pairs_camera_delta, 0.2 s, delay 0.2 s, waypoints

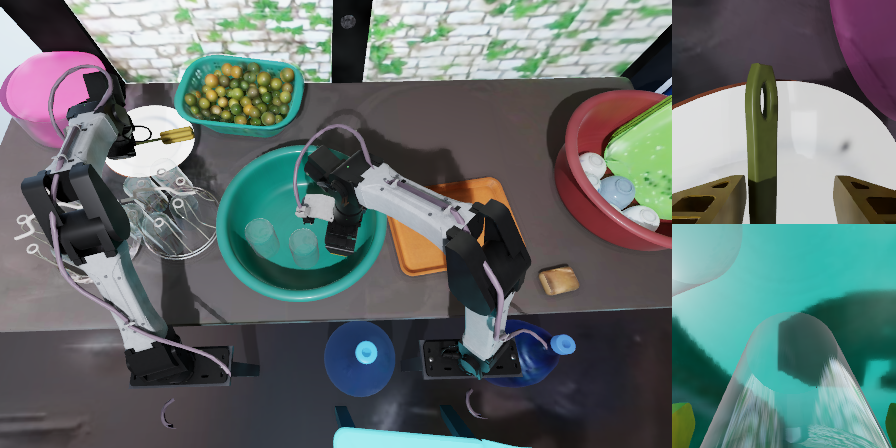R 16 11 806, -8 38 92, 18 -90 39, 82. L -552 -205 892, -53 3 85, -23 -97 -11, 38. Camera 823, 0 -39 -92

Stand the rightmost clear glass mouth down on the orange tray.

R: position x=+1 y=+0 z=+0 rotation rx=-0.3 ry=+0.8 rz=+1.2 grip=-1 | L: position x=+0 y=+11 z=+12 rotation rx=-2.1 ry=+0.9 rz=+0.2 grip=+1
